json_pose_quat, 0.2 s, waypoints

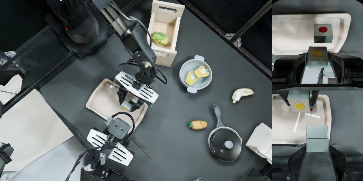R -169 38 63, 52 13 -84, 26 -97 0, 37. L -90 94 67, -51 -12 -85, 22 -98 1, 36. Camera -123 4 710, 15 17 -97, 73 -69 -1
{"right": {"position": [-0.169, 0.038, 0.063], "rotation": [0.034, -0.952, -0.125, -0.277], "gripper": 0.037}, "left": {"position": [-0.090, 0.094, 0.067], "rotation": [0.035, 0.956, 0.106, -0.272], "gripper": 0.036}}

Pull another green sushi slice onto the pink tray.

{"right": {"position": [-0.168, 0.038, 0.063], "gripper": 0.021}, "left": {"position": [-0.139, 0.155, 0.068], "rotation": [0.009, 0.979, 0.021, -0.204], "gripper": 0.021}}
